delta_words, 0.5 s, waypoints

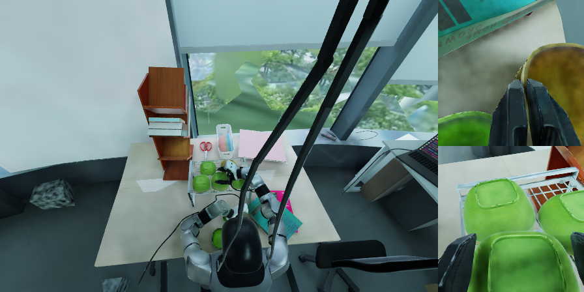R -16 801 519, -93 34 16, 17 1 99, 69. L 125 967 335, 73 64 -24, 0 -35 -94, 2. Camera 1021, -1 74 67, 100 1 0

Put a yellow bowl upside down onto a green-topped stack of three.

R right 65 up 84 near 35 tipnear 5 cw 5 tipleft 32 open 1 L left 52 up 159 away 28 tipnear 6 ccw 9 tipright 29 close 2
